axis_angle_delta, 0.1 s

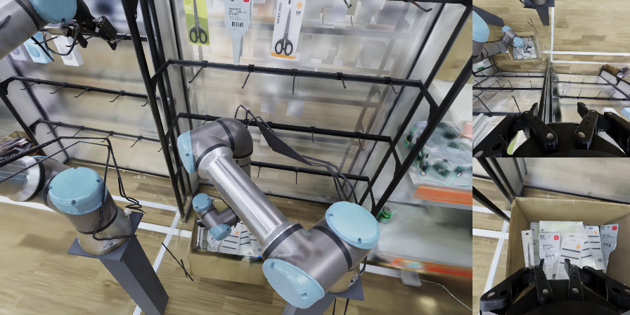R 313 92 293, 21 -6 -98, 8 -99 8, 49. L 370 395 1145, 48 1 -88, -1 100 1, 87. Camera -346 -122 1453, 71 11 -70, 15 -99 0

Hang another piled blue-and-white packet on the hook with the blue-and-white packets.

right position: -0.6 0.1 -4.9; rotation: 0.19 0.98 0.08 0.5; gripper: 4.8
left gripper: 8.7
